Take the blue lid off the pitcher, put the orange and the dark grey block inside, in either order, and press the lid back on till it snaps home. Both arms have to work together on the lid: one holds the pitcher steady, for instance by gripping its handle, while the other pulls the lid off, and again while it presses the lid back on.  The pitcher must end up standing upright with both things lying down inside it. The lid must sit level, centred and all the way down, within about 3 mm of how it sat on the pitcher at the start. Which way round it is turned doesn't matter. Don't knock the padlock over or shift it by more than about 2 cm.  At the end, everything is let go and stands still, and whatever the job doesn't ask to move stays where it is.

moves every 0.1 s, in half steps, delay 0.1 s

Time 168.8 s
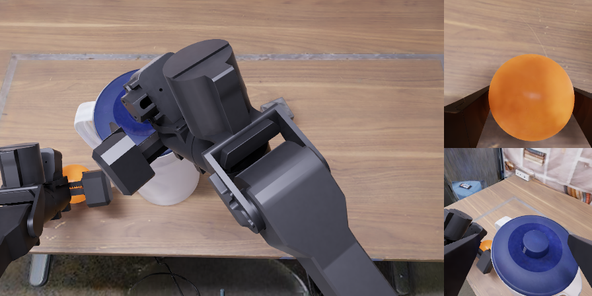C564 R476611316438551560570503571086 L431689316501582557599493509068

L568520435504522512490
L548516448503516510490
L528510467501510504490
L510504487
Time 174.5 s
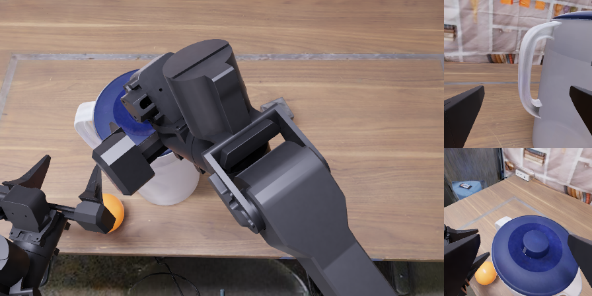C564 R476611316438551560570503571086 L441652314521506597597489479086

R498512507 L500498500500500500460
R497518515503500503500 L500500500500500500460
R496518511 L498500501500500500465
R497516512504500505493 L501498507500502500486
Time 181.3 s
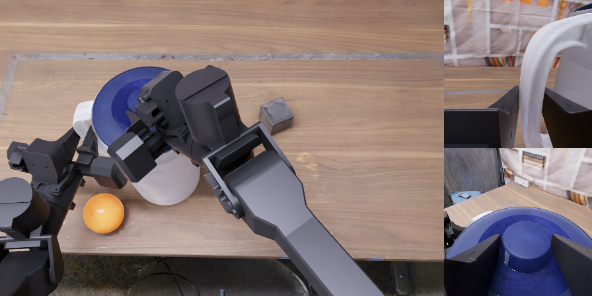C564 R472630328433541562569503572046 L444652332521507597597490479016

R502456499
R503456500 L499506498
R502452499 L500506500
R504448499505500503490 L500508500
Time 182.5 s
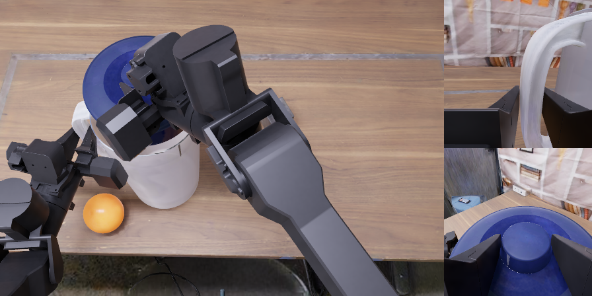C564 R473614328434540564570502571045 L443652332521507598597490480015

R497494497
R496498498
R497498500
hold
hold
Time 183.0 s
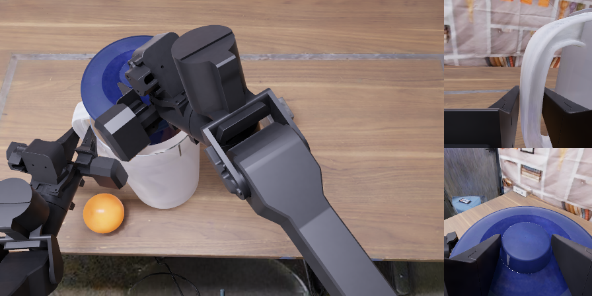C564 R472613328433539563570502572045 L443652332521507598597490480015

hold
R525500508500508500490
R589500531500524500490
R663502546498544501490
R717506546498558501490
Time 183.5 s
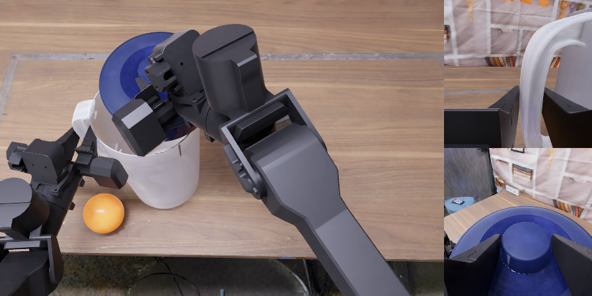C564 R483614332440539570576502565045 L443652332521507598597490480015

R726512526500562500490
R696514504500554500490
R629510494500534500490
R553504496500514500490
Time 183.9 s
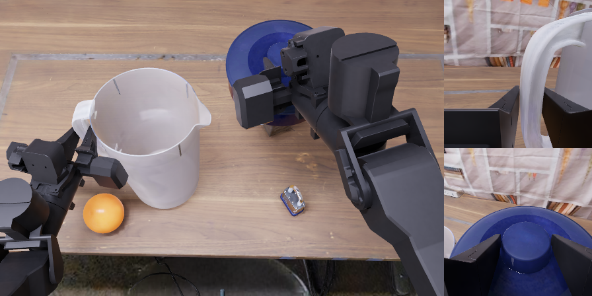C564 R525615337471539587595502531045 L443652332521507598597490480015

R509502498
hold
hold
hold
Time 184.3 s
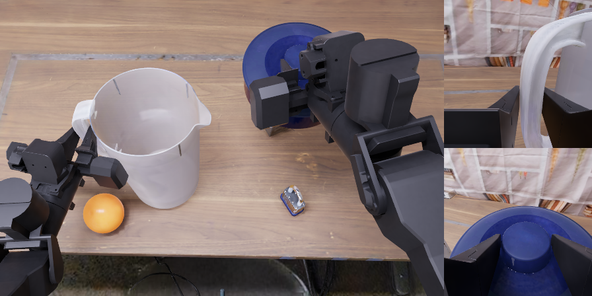C564 R528615336473539588596502528045 L443652332521507598597490480015

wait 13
R504502502
R512518508500504500490
R523540515500506500490
R535560521500508500490
R548578521500512500490
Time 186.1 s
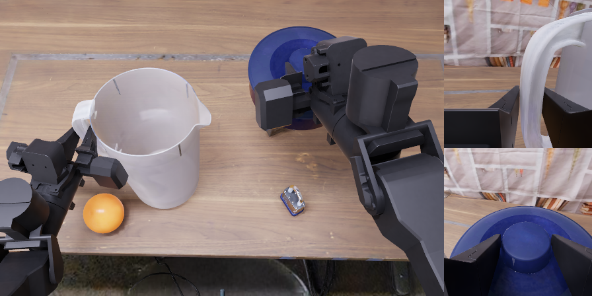C564 R531620338476539589597502525045 L443652332521507598597490480015

R557592516500514500490
R567604510500514500490
R577610500500516500490
R580614487500518500490
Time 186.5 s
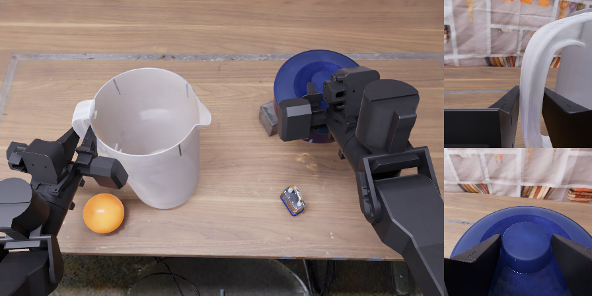C564 R544639340485539591599502515045 L443652332521507598597490480015

R581614473500518500490
R580610459500518500490
R575606447500516500490
R570598436500516500490
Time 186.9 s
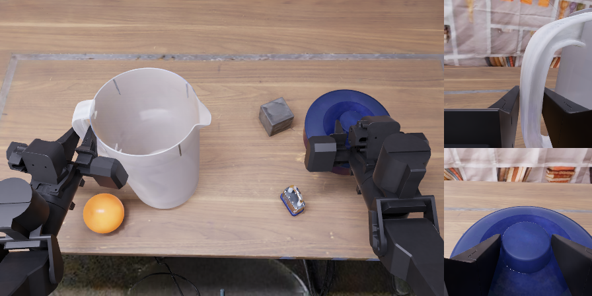C564 R558659335495539592600502505045 L443652332521507598597490480015

R563586431500516500490
R555572431500514500490
R543558435500512500490
R532544444500510500490
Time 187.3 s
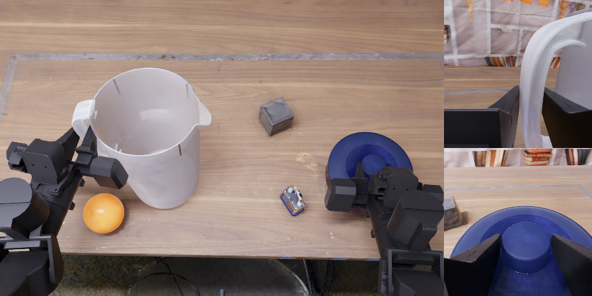C564 R573677320506539592600502492045 L443652332521507598597490480015

R522530457500508500490
R513516474
R506508488
hold
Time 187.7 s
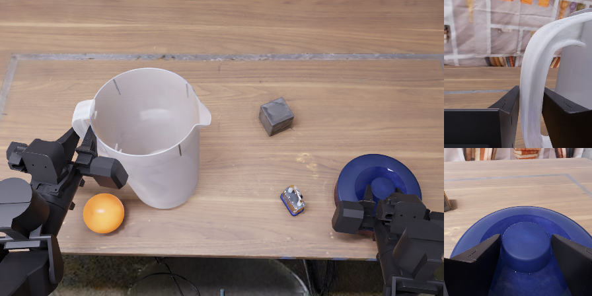C564 R576682313510539592599502488045 L443652332521507598597490480015

hold
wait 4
R498506501 L500488500
R498510501 L502476499
R500510500 L500472500
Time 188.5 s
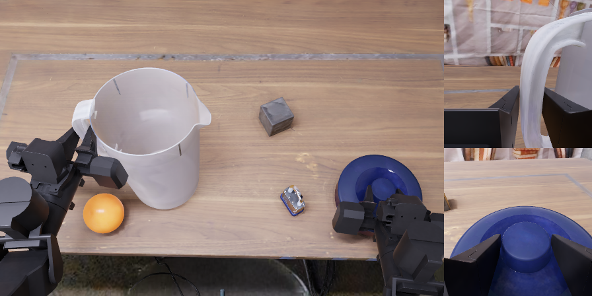C564 R577683313511539592599502488045 L443652332521508597597490480015

R500510500 L498468501507498505490
R500508500 L500468500509498511490
R500508500 L500466500508498514490
R502508499 L500462500510500515490
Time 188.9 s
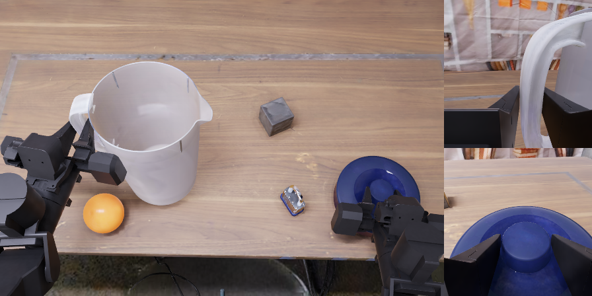C564 R576684313510538592599502488045 L444647332520506598598493480015

R500506500 L500472500508500509490
R500506500 L499472498509498511490
R500506497 L499468498511498514490
R499504498 L499462498513498516490
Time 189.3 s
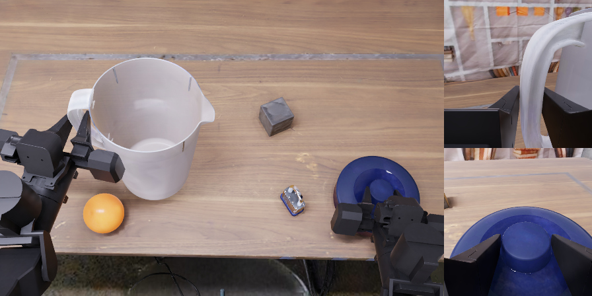C564 R577685313511538592599502488045 L444643332520504598598502480015

R499504498 L502466499511500514490
R500504500499500498518 L499466498512498518490
R500504500500500500518 L499464498517496525490
R500502500500500500518 L499470498513498520490
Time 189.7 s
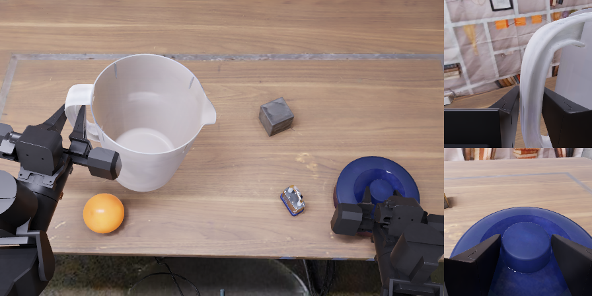C564 R577685313510538592599502488054 L443636332519498598597518481015

L500474497515498522490
L499474498517498525490
R501488502 L500476497521496532490
R500478500 L500480497519496531490
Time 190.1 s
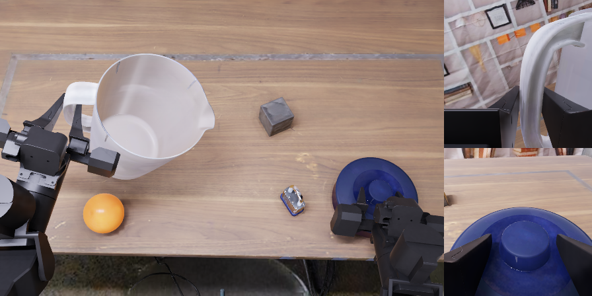C564 R577685313510538592599502488063 L443631332519491598592536486015

R499472498 L499486498519496531490
R499472498 L500490497519498531490
R499472496500500500508 L500490497518498529490
R498472494500500500508 L500484497517498525490
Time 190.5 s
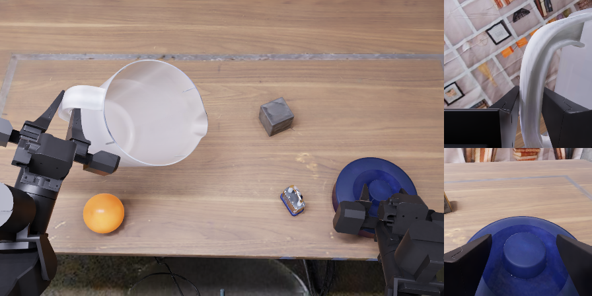C564 R576680312510538592599502488065 L443629331520483596583556492015

R498476494 L500482497513498520490
R499474493500500500506 L500478497515498522490
R499472493500500500506 L500470497516498523490
R499476493 L500470497515498519490
